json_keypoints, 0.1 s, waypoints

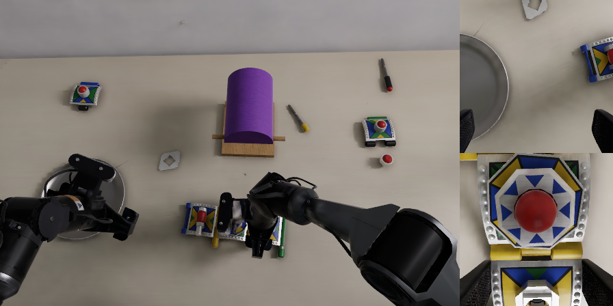R 229 -40 25, 1 5 -100, 99 -15 0, 72. L 223 248 174, 35 -14 -93, -38 -92 0, 98. Camera 10 -1 872, 43 3 -90, 1 -100 -3
{"right": {"points": [227.4, -46.1, 144.6, 183.3, -33.8, 24.5, 274.3, -47.1, 24.9]}, "left": {"points": [181.3, 265.4, 285.6, 200.3, 193.7, 174.3, 245.5, 302.9, 174.4]}}

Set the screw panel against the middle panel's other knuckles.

{"right": {"points": [228.6, -40.9, 143.6, 203.4, -33.8, 23.7, 254.1, -40.1, 23.6]}, "left": {"points": [181.9, 265.6, 285.3, 200.1, 193.1, 174.0, 245.8, 303.6, 173.7]}}
